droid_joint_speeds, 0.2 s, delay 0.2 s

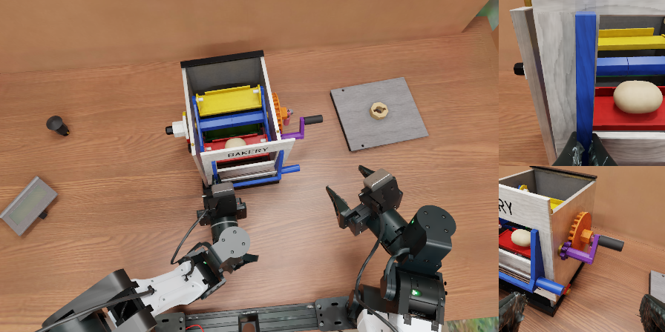R joints -18 30 32 -23 -42 -18, 246 -210 271, 87 41 -28, 45 -89 6, 69. L joints -58 92 26 54 -63 -9, 302 49 176, 99 10 -11, 9 -100 -3, 8. Camera 54 -9 947, 34 -2 -94, -9 -100 -1

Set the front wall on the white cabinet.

[0.00, 0.00, 0.00, 0.00, 0.00, 0.00, 0.24, 0.01, 0.12, -0.03, 0.18, 0.01, -0.01, 1.00]
